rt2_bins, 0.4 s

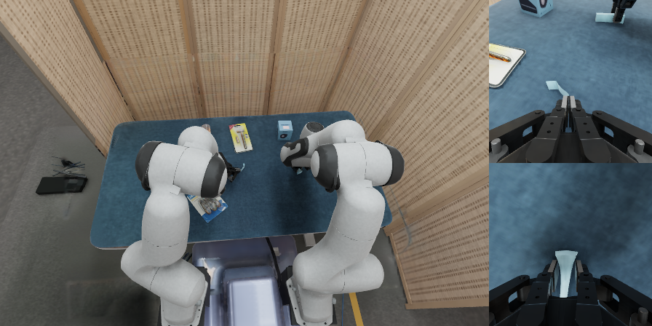R 530 -270 26, -1 0 -100, -53 85 0, 20. L 506 42 43, 37 -69 -63, -88 -47 0, 2. Camera -109 41 1140, 51 -3 -86, -1 -100 3

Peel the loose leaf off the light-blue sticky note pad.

0 128 128 128 128 128 128 255 128 128 128 128 128 128 255
